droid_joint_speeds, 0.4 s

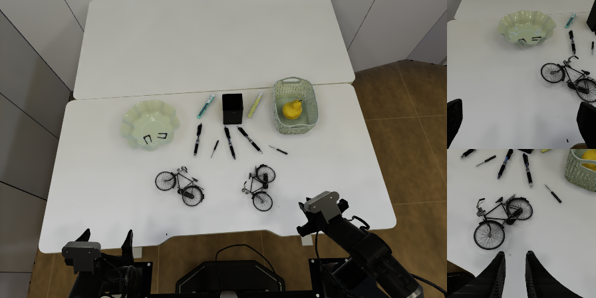R joints 33 38 -26 -8 39 8, 180 -207 203, 63 33 -70, 49 -87 2, 16. L joints 1 -2 -27 0 65 4, 101 311 230, 84 2 -54, -2 -100 -6, 100. Camera 3 14 960, 42 0 -91, -1 -100 -1

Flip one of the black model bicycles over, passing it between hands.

[0.33, 0.72, -0.25, -0.28, -0.23, 0.29, 0.85, 0.00, 0.00, 0.00, 0.00, 0.00, 0.00, 0.00]
